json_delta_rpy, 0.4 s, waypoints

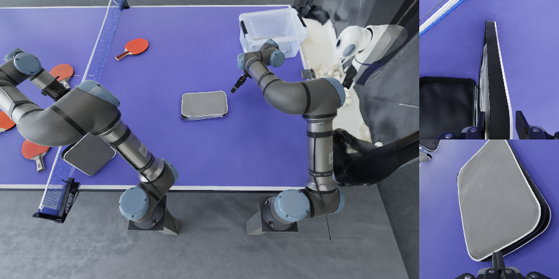R 662 -113 101, -44 62 -65, 71 -20 -68, 1. L 428 633 229, -25 -46 -85, 84 -54 5, 37. Camera -169 -3 1094, 46 2 -89, 1 -100 -1

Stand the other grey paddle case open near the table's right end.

{"right": {"position": {"x": -0.1, "y": 0.0, "z": -0.1}, "rotation": {"roll": 0.0, "pitch": 0.1, "yaw": 0.0}}, "left": {"position": {"x": 2.9, "y": 5.1, "z": 13.0}, "rotation": {"roll": -0.1, "pitch": 0.0, "yaw": 0.0}, "grip": 0.56}}
